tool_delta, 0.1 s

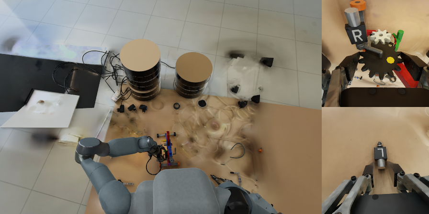R 423 1505 44, -55 70 45, 62 -1 78, 27. L 29 1403 216, 48 87 -10, -7 15 99, 76. Camera 1517, 0 92 40, 100 0 0

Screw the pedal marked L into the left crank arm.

R499501500500499500473 L500500500500500500459
